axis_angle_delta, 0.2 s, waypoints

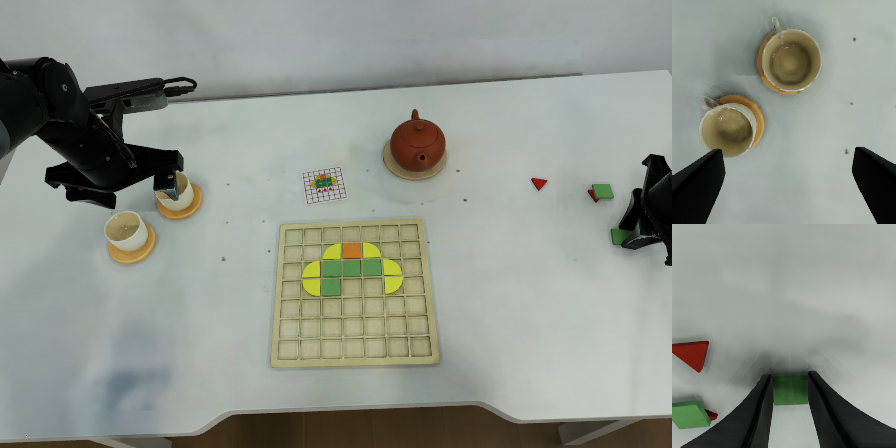R 364 -393 14, 3 16 -99, -98 18 -1, 24. L 411 288 120, 17 -2 -98, 6 -100 3, 83. Camera 20 -2 630, 54 4 -84, -3 -100 -7

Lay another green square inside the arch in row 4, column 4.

right position: -0.6 1.6 2.8; rotation: -0.22 0.23 0.95 4.5; gripper: 1.3
left position: 0.0 0.0 0.0; rotation: -0.89 0.21 0.41 0.1; gripper: 8.4
